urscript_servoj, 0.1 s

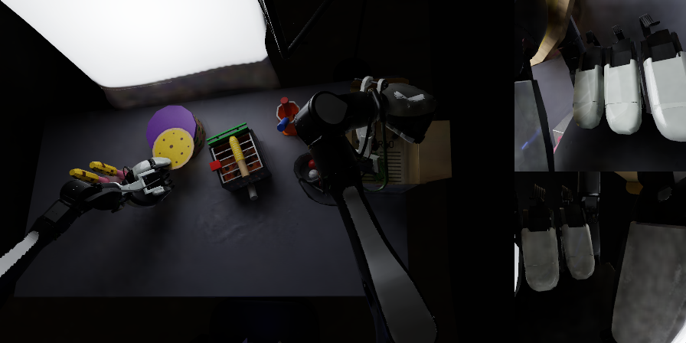R joints 6 -77 102 -62 -90 -8, 518 -385 222, 17 8 -98, -43 90 0, 44, tips 39 106 69, 43 38 75, 22 73 5, 37 71 -9, 48 71 -25. L joints 26 -63 81 -17 49 -84, 529 162 87, 96 -20 -21, -20 6 -98, 3, tips 44 -85 66, 44 -54 69, 22 -72 11, 34 -72 -3, 47 -70 -18. Camera 312 -245 867, 22 19 -96, 0 -98 -20
servoj([0.1123, -1.3524, 1.7727, -1.0755, -1.5652, -0.1319]) # right
rq_move(133) # right
set_thumb([0.039, 0.106, 0.069]) # right
set_index([0.043, 0.038, 0.075]) # right
set_middle([0.022, 0.073, 0.005]) # right
set_ring([0.037, 0.071, -0.009]) # right
set_little([0.048, 0.071, -0.025]) # right
servoj([0.4590, -1.1038, 1.4160, -0.2897, 0.8528, -1.4708]) # left
rq_move(246) # left
set_thumb([0.044, -0.085, 0.066]) # left
set_index([0.044, -0.054, 0.069]) # left
set_middle([0.022, -0.072, 0.011]) # left
set_ring([0.034, -0.072, -0.003]) # left
set_little([0.047, -0.070, -0.018]) # left

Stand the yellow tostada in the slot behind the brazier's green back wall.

rq_move(117) # right
servoj([0.4590, -1.1024, 1.4124, -0.2838, 0.8532, -1.4751]) # left
rq_move(255) # left
